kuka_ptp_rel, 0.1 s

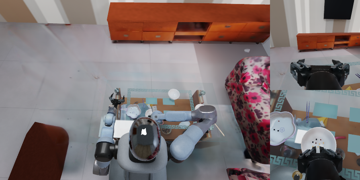R joints 19 44 -86 122 129 -7 63, 356 -114 22, 29 6 -95, 18 -98 -1, 14. L joints 74 -80 -31 -116 -9 25 6, 537 205 147, 95 -16 -28, -16 -99 0, 103. Camera -97 42 1384, 48 1 -88, 3 -100 1

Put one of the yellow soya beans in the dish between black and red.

R: PTP_REL {A1 0.02, A2 0.34, A3 0.08, A4 -0.14, A5 0.37, A6 0.24, A7 0.51}
R: GRIP(0.4)
